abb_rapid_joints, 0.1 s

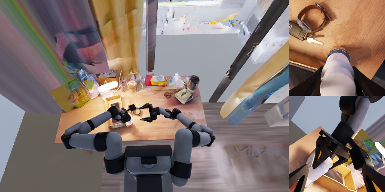R joints -20 42 -47 -95 -1 -54 -36, 355 39 230, -11 99 -6, 71 12 70, 79. L joints -38 63 -58 -125 39 54 -14, 370 137 138, 17 -30 -94, -87 -50 0, 42. Camera -153 10 1344, 51 0 -86, -3 -100 -2
T_ROB_R: MoveAbsJ [-20.2,42.2,-47.0,-94.8,-0.9,-53.7,-35.8], vmax, fine, tool0;
T_ROB_R: g_MoveTo 79.0;
T_ROB_L: MoveAbsJ [-37.9,63.1,-58.4,-125.1,38.8,53.9,-14.5], vmax, fine, tool0;
T_ROB_L: g_MoveTo 41.5;

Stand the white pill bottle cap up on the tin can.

T_ROB_R: g_MoveTo 80.1;
T_ROB_L: MoveAbsJ [-37.0,62.9,-58.6,-124.4,37.9,53.0,-14.4], vmax, fine, tool0;
T_ROB_L: g_MoveTo 24.0;
